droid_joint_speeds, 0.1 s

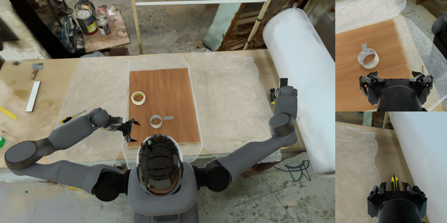R joints -130 -30 49 44 107 -22 -15, 603 -815 107, 61 -34 -72, -22 -94 26, 46. L joints 104 20 -53 -122 -50 9 47, 333 134 100, 2 -61 -79, -98 16 -14, 102. Camera -144 -11 1209, 49 -3 -87, -6 -100 0

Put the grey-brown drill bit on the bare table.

[0.00, 0.00, 0.00, 0.00, 0.00, 0.00, 0.00, 0.56, -0.46, 0.72, 0.79, -0.38, -0.15, -0.12, -0.36, 0.00]
